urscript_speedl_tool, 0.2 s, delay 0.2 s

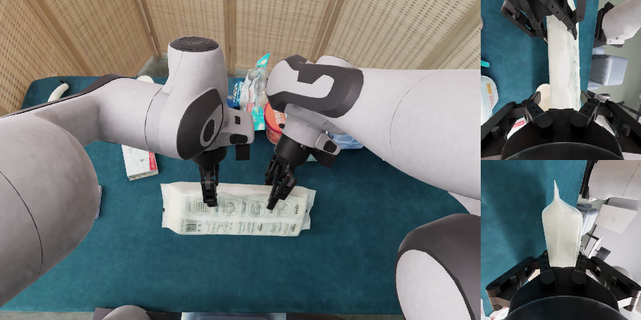R 70 687 174, -39 61 -69, 11 -71 -69, 48. L -57 640 187, 1 93 -36, 4 -36 -93, 85. Camera 832, 1 93 36, 100 -1 0

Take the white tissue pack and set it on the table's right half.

speedl(in_tool([0.107, 0.029, -0.024, -0.02, -0.01, 0.11]), a=5) # right
rq_move(230) # right
speedl(in_tool([-0.087, 0.005, -0.092, 0.00, 0.00, 0.00]), a=5) # left
rq_move(0) # left
